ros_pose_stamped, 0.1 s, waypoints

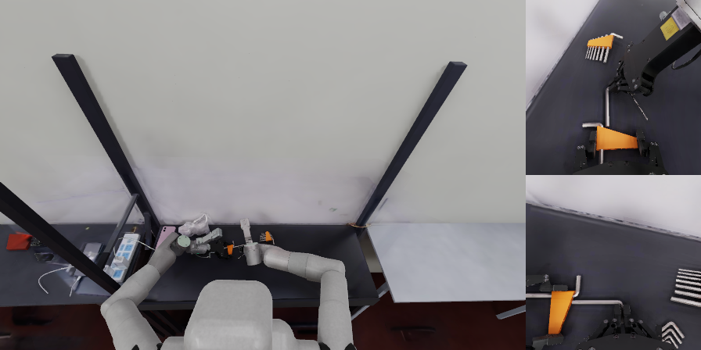R 513 21 18, 56 14 -82, 25 -97 0, 4. L 492 112 16, 21 -79 -57, -97 -26 0, 56. Camera -62 -34 1151, 70 -2 -72, 0 -100 3
right_pose: {position: {x: 0.5127, y: 0.0208, z: 0.0185}, orientation: {x: -0.946, y: -0.120, z: -0.299, w: 0.039}}
right_gripper: {position: 0.0037}
left_pose: {position: {x: 0.4922, y: 0.1119, z: 0.0156}, orientation: {x: 0.703, y: -0.539, z: 0.366, w: 0.284}}
left_gripper: {position: 0.0563}

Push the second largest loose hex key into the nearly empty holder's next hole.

right_pose: {position: {x: 0.5113, y: 0.0233, z: 0.0166}, orientation: {x: -0.946, y: -0.120, z: -0.299, w: 0.038}}
right_gripper: {position: 0.0000}
left_pose: {position: {x: 0.4928, y: 0.1118, z: 0.0160}, orientation: {x: 0.704, y: -0.539, z: 0.366, w: 0.283}}
left_gripper: {position: 0.0417}
